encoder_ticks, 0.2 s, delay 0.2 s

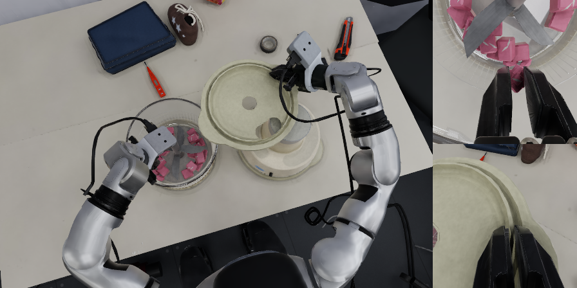R joints -86 -64 43 37 57 53 49, 409 -195 207, 60 55 -59, 59 -80 -15, 7. L joints -103 61 -81 4 -44 67 -56, 317 131 110, 10 -16 -98, -90 -43 -3, 12. Camera 138 30 831, 24 -7 -97, -30 -95 0
1068,1315,2534,2465,2691,2649,2600,7,876,2738,1124,2095,1551,2811,1412,12

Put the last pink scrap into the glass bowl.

1068,1315,2534,2465,2691,2649,2600,0,907,2727,1141,2108,1541,2802,1446,11
